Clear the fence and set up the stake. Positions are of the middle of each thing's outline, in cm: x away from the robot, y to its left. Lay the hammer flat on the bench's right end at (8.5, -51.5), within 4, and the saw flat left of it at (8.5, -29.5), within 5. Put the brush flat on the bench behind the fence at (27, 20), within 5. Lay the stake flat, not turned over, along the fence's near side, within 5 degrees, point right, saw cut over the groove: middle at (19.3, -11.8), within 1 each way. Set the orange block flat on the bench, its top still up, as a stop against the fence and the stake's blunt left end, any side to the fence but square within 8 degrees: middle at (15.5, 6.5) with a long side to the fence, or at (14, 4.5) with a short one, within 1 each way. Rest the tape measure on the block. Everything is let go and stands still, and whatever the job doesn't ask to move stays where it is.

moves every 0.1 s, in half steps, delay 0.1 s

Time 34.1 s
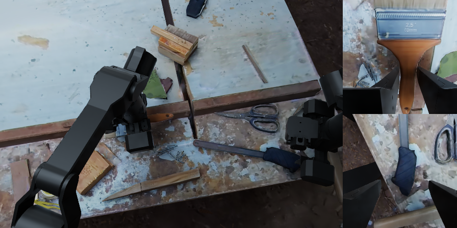C566 R579659298487599503524500597063 L478667322506599515482486597018

R513466491502500505500 L379494552512498503490
R504488497 L380496550512498503490
L379496552512500503490
L379500552511500505490
L403528544503500504490
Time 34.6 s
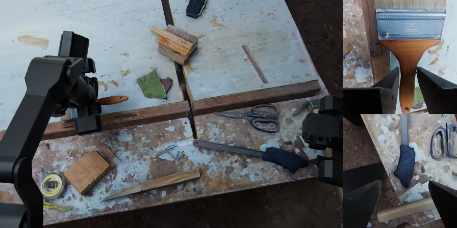C566 R581652296483598504523500597063 L447666334504597525482476595018

L427558531495500502490
L466574515488502501490
L488572505487500500490
L499552502491500500490
L500538500494500499490
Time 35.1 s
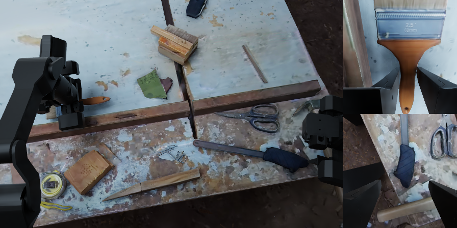C566 R581652296483598504523500597063 L434680339503598519482482597018

L500516500
L500506500
hold
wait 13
L500502500500500500527
L500500500500500500527
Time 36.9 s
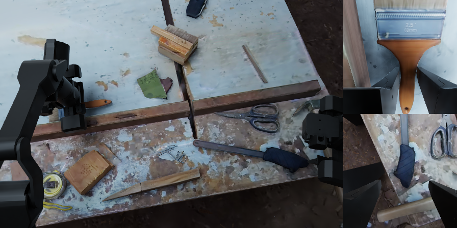C566 R581652296483598504523500597063 L434684339503599517482484597019

L504500502500500500524
hold
hold
L499504497
hold
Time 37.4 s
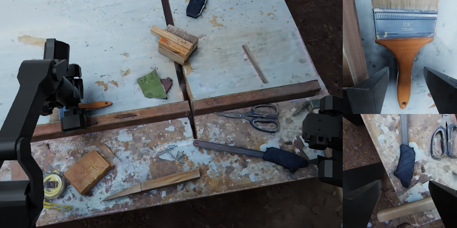C566 R581652296483598504523500597063 L434684339503598517482484597045

hold
L499464502506500501500
L500434500513500502500
L526416475513500502500
L549416450507498504500
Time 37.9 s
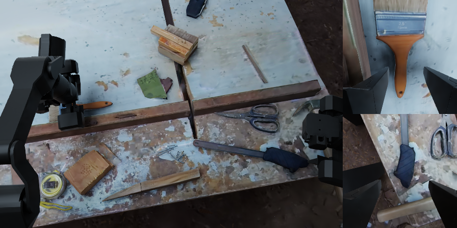C566 R581652296483598504523500597063 L435673338502597523482478596045

L575450423497496505500
L591480411490496506500
L597498403486496506500
L596494404487496505500
L593492405488494505500
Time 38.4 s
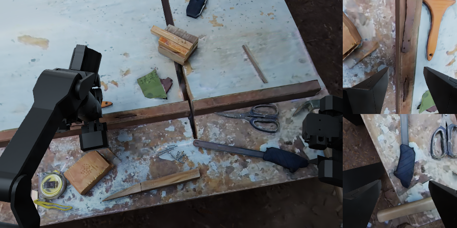C566 R581652296483598504523500597063 L455665320497598518481482596045

L594494404488494507500
L593494405486494506500
L594492404486494506500
L586494411488496507500
L581494417490496506500
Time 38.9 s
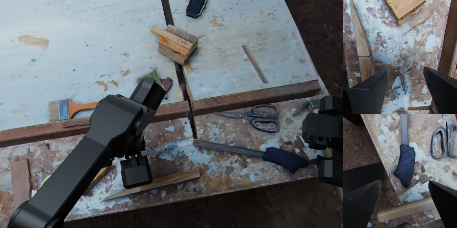C566 R581652296483598504523500597063 L479663296490599507477491597045

L567494431491496505500
L557494443491496505500
L528498469495498502500
L510500489
hold
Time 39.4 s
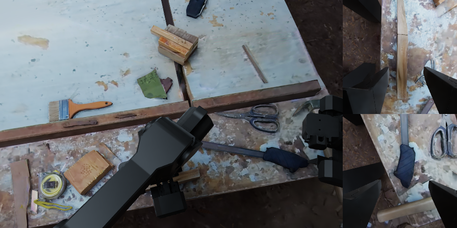C566 R581652296483598504523500597063 L492661283487599501475496597045

hold
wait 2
L500526500498500504505
L501552498496502505505
L503570499494502504500
L503574499494502504500
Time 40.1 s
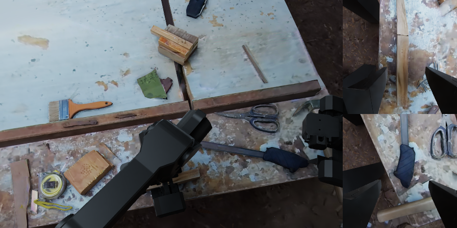C566 R581652296483598504523500597063 L492670283484599499476498597049

L502566501
L500556500
L499540502
L500530500
L502514501
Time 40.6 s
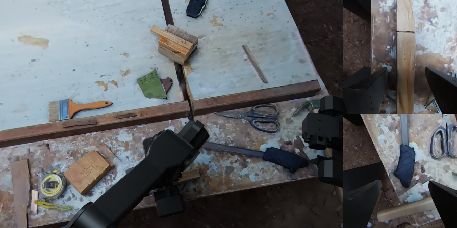C566 R581652296483598504523500597063 L492682283484599497476499597049

L500506500
hold
hold
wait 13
L500500500500500500460
L500500500499500502460
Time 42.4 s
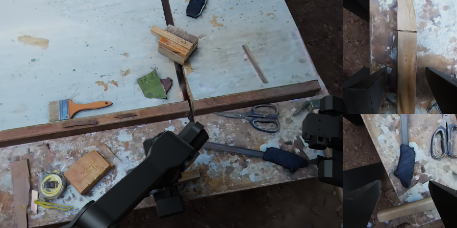C566 R581652296483598504523500597063 L492683283484599497476499597042

L500500500499500502466
L502500501500500500479
L500500500500500500479
L498500499500500500480
L499470497
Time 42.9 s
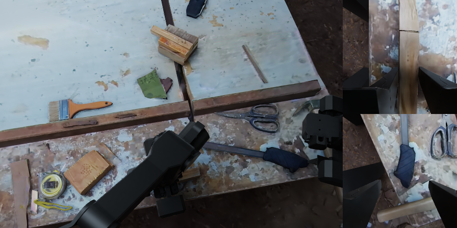C566 R581652296483598504523500597063 L493683283484599497476499597021

L501436498
L504414515504532500490
L506412525507562504490
L507444535508584506490
L509474540510592507490
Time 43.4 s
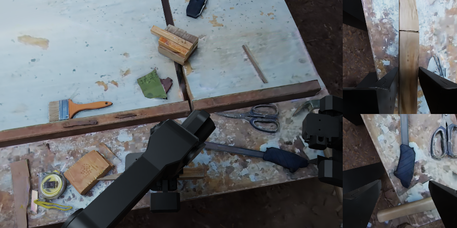C566 R581652296483598504523500597063 L493668286482598504504497600021

L513496542510596507490
L513498542509596509490
L513498542510596512490
L510498543510596512490
L510500543509596513490
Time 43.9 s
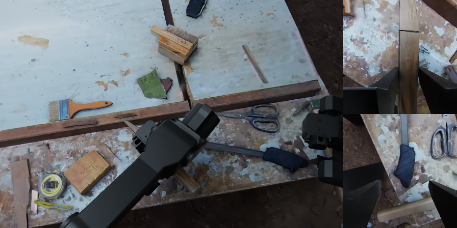C566 R581652296483598504523500597063 L497666297489596524582495557021

L512498544509594513490
L513500542508594515490
L514498540509596518490
L514500540509596518490
L511500541508594520490
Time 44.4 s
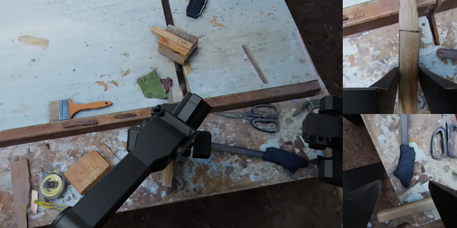C566 R581652296483598504523500597063 L499667306500595532599505485021

L511498541507594521490
L514498540507594521490
L514502540507592521490
L512506539508590524490
L511526541506578523490
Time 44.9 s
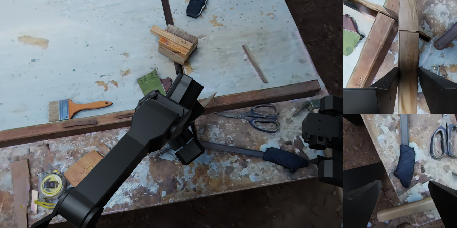C566 R581652296483598504523500597063 L503668317512595530548521415021

L508542542506568521490
L504554533504540511490
L500556522500516504490
L500544513
L500530509
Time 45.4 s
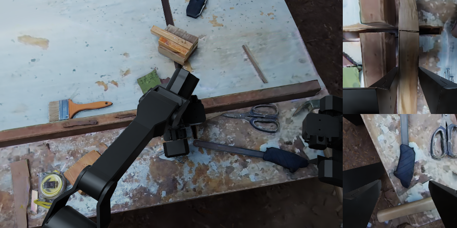C566 R581652296483598504523500597063 L503681324512596527517525404021

L500512504
hold
hold
hold
L500498500503500499515
L500500500501500498515
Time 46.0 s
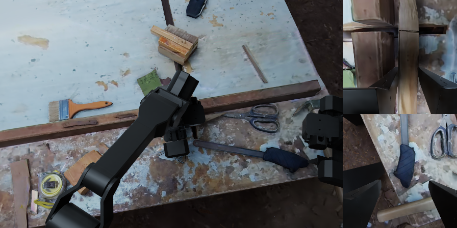C566 R581652296483598504523500597063 L503682324512595527517525405021

L499500502500500500514
hold
hold
hold
L499472493
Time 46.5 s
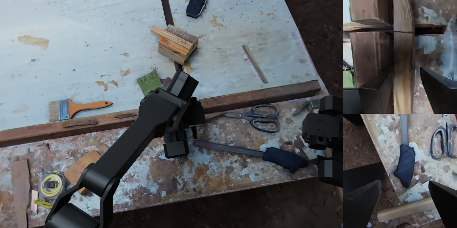C566 R581652296483598504523500597063 L503683324513596527516524404035

L495444488500498500500
L457440470495486497500
L416454452487474496500
L393468441483466494500
L390474437483464494500
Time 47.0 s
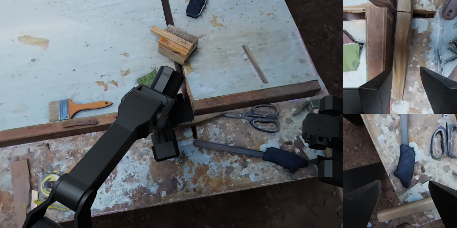C566 R581652296483598504523500597063 L490670316511597523531519407035

L392474438485466495500
L390476437484466497500
L392474438484464497500
L392474438483464498500
L401476443485468499500
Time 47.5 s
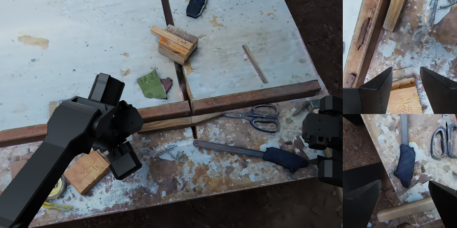C566 R581652296483598504523500597063 L466664303509599515556507417035

L407478445487470500500
L424482456489474499500
L436484462492478498500
L466490479496490500500
L489498490
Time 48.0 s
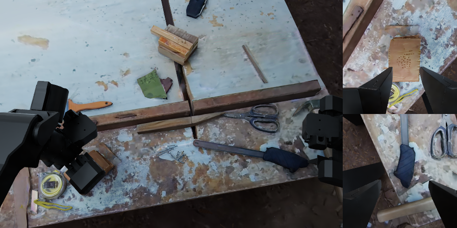C566 R581652296483598504523500597063 L446658292507599508573500432035

L503500499
hold
hold
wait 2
L498514499500498500540
L501530498500500500540
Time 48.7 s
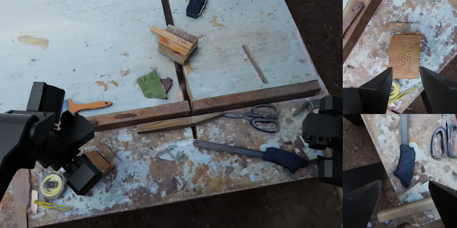C566 R581652296483598504523500597063 L446659291507599507573500432042

L500540500500500500536
L500540500500500500515
L500540500500500500505
L500540500
L499538502
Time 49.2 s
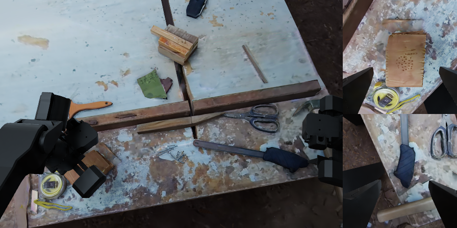C566 R581652296483598504523500597063 L445668291507599507573500432085

L497540501
L500548500
L500554500
L500548500
L499538502
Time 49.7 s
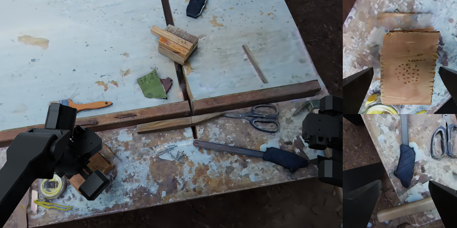C566 R581652296483598504523500597063 L445680291507599507573500432085

L502520501
L499506502
hold
hold
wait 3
L500500500500502500460
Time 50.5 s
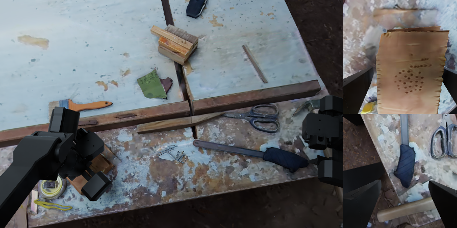C566 R581652296483598504523500597063 L445683291507599507573500432085

L501500498498502499460
L501500498500500500460
L500500500500500500460
L500500500500500500460
L502500501500500500460
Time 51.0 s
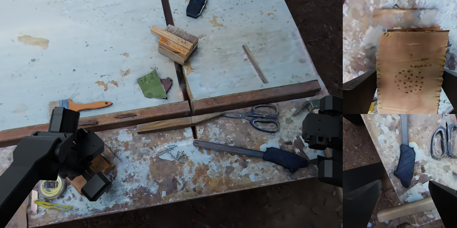C566 R581652296483598504523500597063 L445683291507599507573500431068

L513482506498482499490
L524460519501466498490
L549466540501434498490
L568484551499410497490
L570496552500406496490
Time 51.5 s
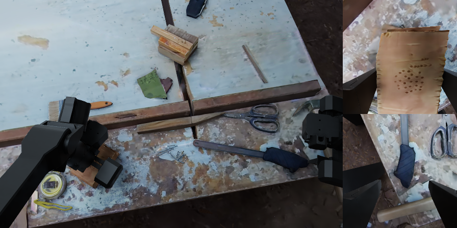C566 R581652296483598504523500597063 L452678296504600509591500458068

L564496547500414496490
L549504540499436497490
L542512536500452500490
L527520527500478500490
L514518520500494500490
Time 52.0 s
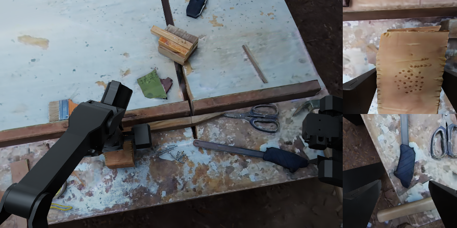C566 R581652296483598504523500597063 L466680307498599510598500518068

L511512514
L509508513
L505502509
hold
hold
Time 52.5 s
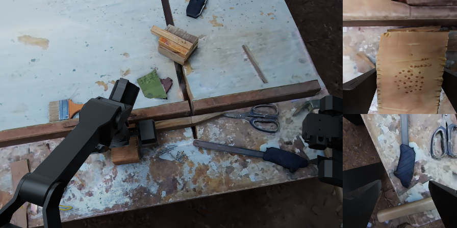C566 R581652296483598504523500597063 L467683309498600510599500517068

hold
hold
L500500500502500501519
L502498501503500499519
L503498499500500500518
hold
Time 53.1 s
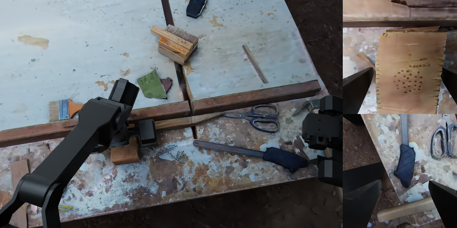C566 R581652296483598504523500597063 L468682310499599511599500517086

hold
hold
hold
hold
L500474500
L500448500
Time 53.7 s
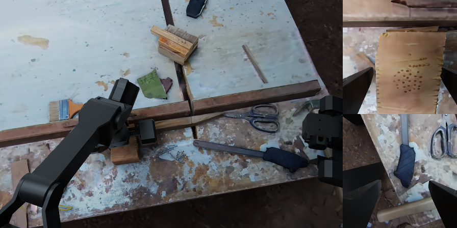C566 R581652296483598504523500597063 L468681310499599510599500517086

L488418492
L478400485504500500500
L445428466508498502500
L418462449512496503500
L400494440512494503500
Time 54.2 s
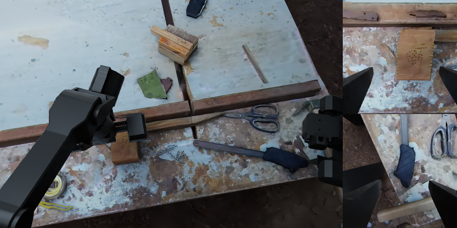C566 R581652296483598504523500597063 L460664305498599514598499518086

L400504440512494503500
L401506438512496503500
L401506438513496504500
L408504446513496504500
L417504451510496503500
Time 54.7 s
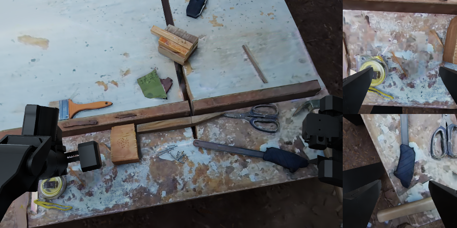C566 R581652296483598504523500597063 L433664288494597525597500524086

L434502458508498502500
L443502466508498502500
L471500481
L492498494
hold
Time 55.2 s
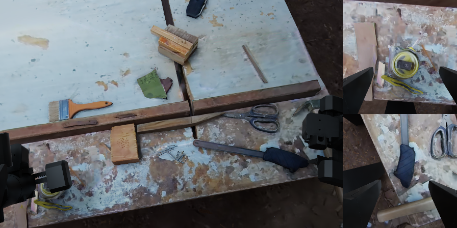C566 R581652296483598504523500597063 L422665281493595529597500525086

hold
hold
L496534503500504500500
L494568504500508500500
L493584501500506500500
L497576501
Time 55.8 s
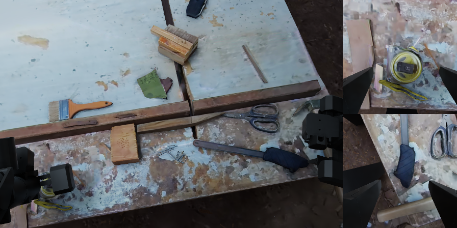C566 R581652296483598504523500597063 L422673281494595530598500522086

L499560502
L500544500
L500522500
L498508499
L500500500
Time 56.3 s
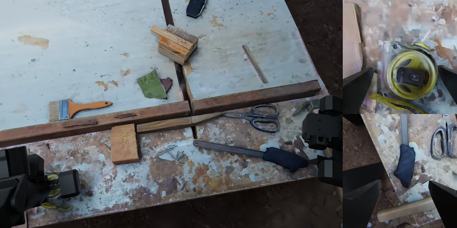C566 R581652296483598504523500597063 L421684281494595530598500521086

hold
L500500500500502500460
L500500500500502500460
L500500500500500500460
L500500500500500500460
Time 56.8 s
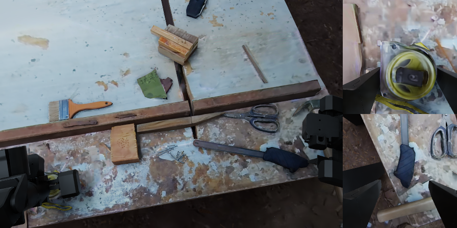C566 R581652296483598504523500597063 L421684281494595530598499521063

L501500498500500500460
L500500500500500500460
L507470504
L515440510
L554442535
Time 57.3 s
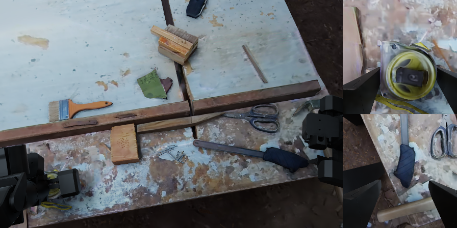C566 R581652296483598504523500597063 L422681282494595529598499520063

L589464555503502499490
L608478562
L605480563500502500490
L607480564
L605480563498502499490
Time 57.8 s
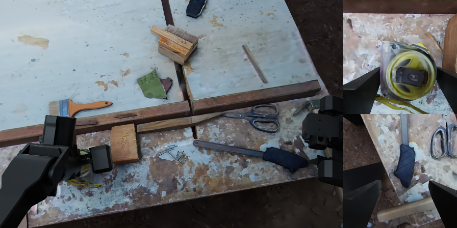C566 R581652296483598504523500597063 L445673296495595530598500518063

L593482559
L585484553501502498490
L566496539
L549508531
L525522517
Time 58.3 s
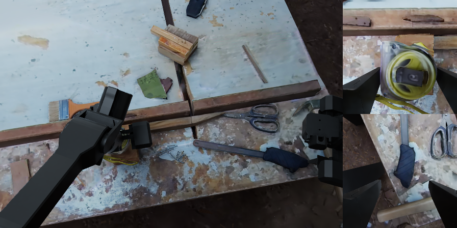C566 R581652296483598504523500597063 L466671308496595530599499517063

L508524506
L500516500
L497504501
hold
hold
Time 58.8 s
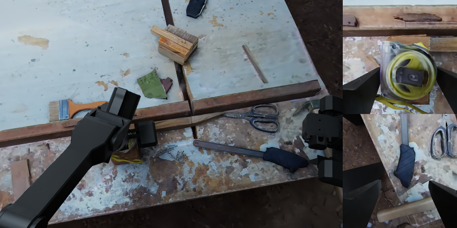C566 R581652296483598504523500597063 L468674310495595530599499517063

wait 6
L500500500500500500524
L500502500500500500524
L503500499500500500522
hold
hold
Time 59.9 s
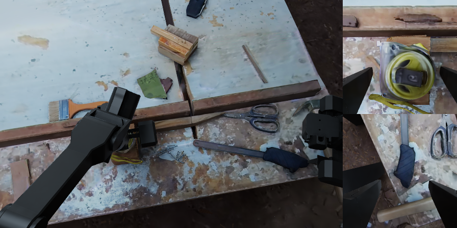C566 R581652296483598504523500597063 L468674310495595530599500517086

hold
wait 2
L498472499
L499444497
L513416486511500501500
L523410476519500503500
